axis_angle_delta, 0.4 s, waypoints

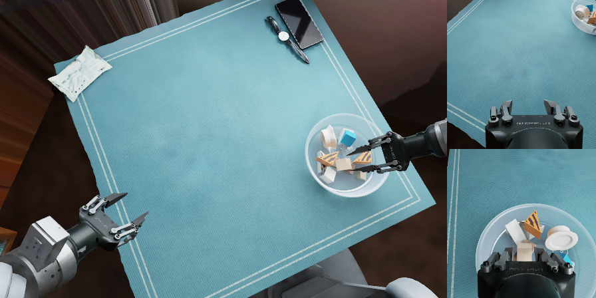R 314 -194 54, 16 63 -76, 96 -27 -1, 37. L 424 315 161, 25 -50 -83, -89 -45 0, 59. Camera 328 161 764, 21 -10 -97, -41 -91 1

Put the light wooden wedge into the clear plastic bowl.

right position: -0.4 -2.7 9.8; rotation: 0.73 -0.61 0.29 1.1; gripper: 5.3
left position: 0.0 0.0 0.0; rotation: -0.63 -0.10 -0.77 0.1; gripper: 6.0
